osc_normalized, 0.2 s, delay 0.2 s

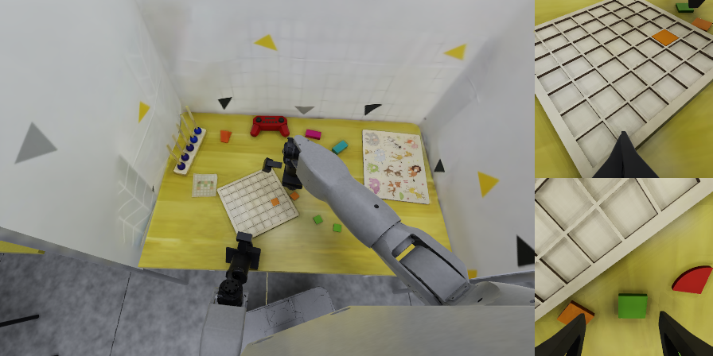R 534 -165 34, 0 -1 -100, 87 -49 1, 57. L 389 38 23, 74 -43 -51, -50 -86 -1, 0. Base. Head -17 64. Camera 178 37 886, 42 -13 -90, -31 -95 -1

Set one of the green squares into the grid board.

[0.009, -0.025, -0.020, 0.012, -0.003, -0.014, 0.09, 0.000, 0.000, 0.000, 0.000, 0.000, 0.000, 1.00, 0.000, 0.000, 0.000, 0.000, 0.000]
